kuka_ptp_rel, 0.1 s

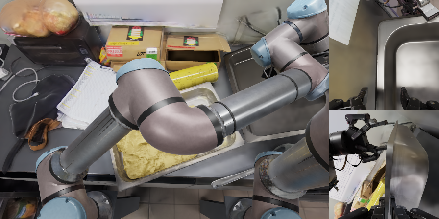R joints -14 -102 133 -54 -46 84, 280 -475 231, 83 48 -29, -4 -46 -89, 11. L joints 30 -35 40 -126 -127 -70, 435 -535 260, -32 -65 -69, -12 75 -65, 57. Camera 81 2 769, 43 4 -90, 4 -100 -3

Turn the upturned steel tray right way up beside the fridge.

R: GRIP(0.0)
L: PTP_REL {A1 0.14, A2 -0.86, A3 1.66, A4 -0.98, A5 0.28, A6 0.00}
L: GRIP(56.1)
